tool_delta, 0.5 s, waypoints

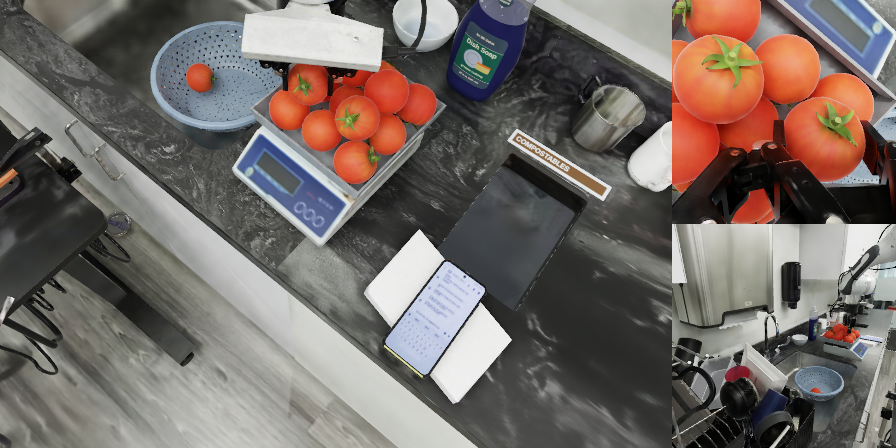R -7 511 437, -1 100 2, -100 -1 8, 55. Camera 672, 5 91 41, 100 -6 0

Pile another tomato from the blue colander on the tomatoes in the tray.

R499485514501502499460
